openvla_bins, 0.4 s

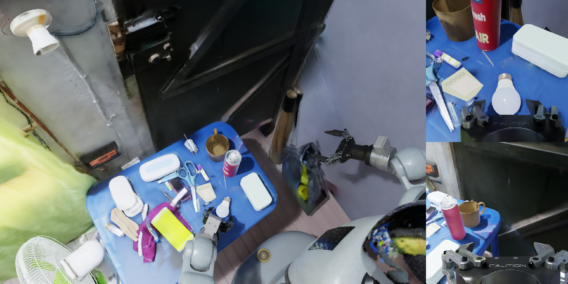R 366 4 1123, -69 -21 70, 56 -77 32, 101. L 34 268 1238, 25 -22 94, 92 37 -16, 71. Camera 1272, 0 -40 -92

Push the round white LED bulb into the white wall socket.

128 128 128 128 128 128 255 130 127 136 129 129 128 168
